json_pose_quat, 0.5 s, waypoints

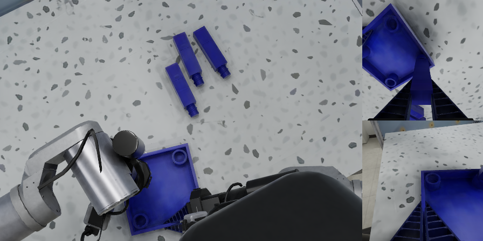R 132 67 23, 21 86 -47, 97 -24 0, 6. L 275 88 102, 0 0 -100, 75 66 0, 30. Camera 176 13 1012, 14 -8 -99, -47 -88 0
{"right": {"position": [0.132, 0.067, 0.023], "rotation": [0.319, -0.675, -0.527, -0.406], "gripper": 0.006}, "left": {"position": [0.275, 0.088, 0.102], "rotation": [0.001, 0.411, 0.912, 0.002], "gripper": 0.030}}

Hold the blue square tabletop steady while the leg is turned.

{"right": {"gripper": 0.000}, "left": {"rotation": [0.001, 0.578, 0.816, 0.000], "gripper": 0.000}}
